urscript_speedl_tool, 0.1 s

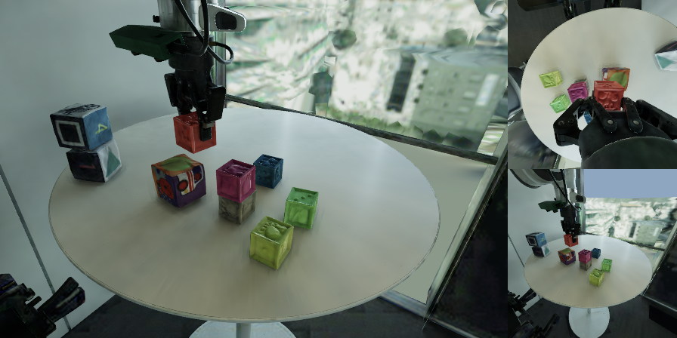R -98 217 522, 0 100 1, -72 0 69, 50. Camera 386, 2 49 87, 100 -4 0

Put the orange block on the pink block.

speedl(in_tool([-0.051, -0.186, 0.046, 0.00, 0.00, -0.61]), a=5)
rq_move(227)
